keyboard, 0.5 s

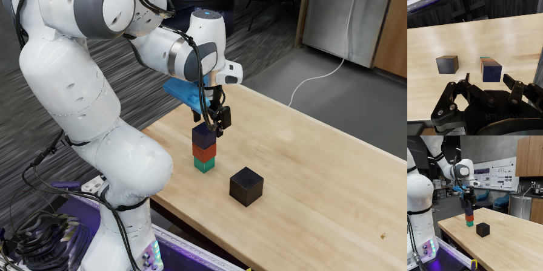R 13 812 991, 1 100 -1, -68 1 74, 88. Camera 969, 0 64 76, 100 0 0

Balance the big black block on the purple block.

> d81 f50 s80
